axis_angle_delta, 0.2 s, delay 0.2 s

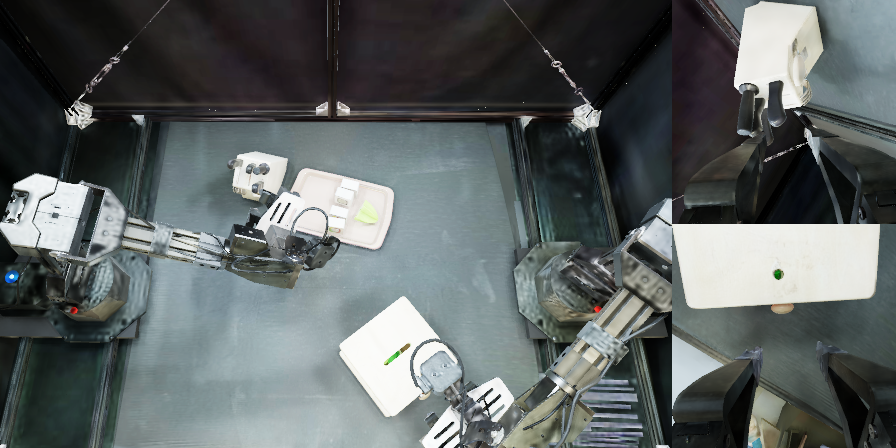R -223 -187 129, 27 16 -95, 59 -81 3, 40. L 133 137 165, 75 30 -59, -65 48 -58, 32. Camera -255 1 1016, 37 -1 -93, 0 -100 1

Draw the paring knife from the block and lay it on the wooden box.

right position: 0.0 0.0 0.0; gripper: 4.0
left position: 0.0 0.1 -0.3; rotation: 0.93 -0.36 0.07 0.8; gripper: 3.1
